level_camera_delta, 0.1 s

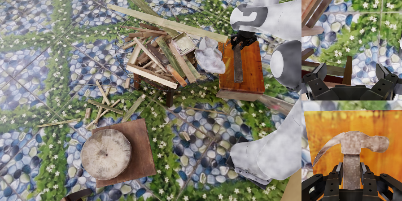R 469 820 657, -1 100 -5, 99 0 -13, 28. L -127 669 -169, 1 100 -3, 79 -2 -61, 85. Camera 987, -2 92 38, 100 2 0

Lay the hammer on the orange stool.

R503513510502498499472
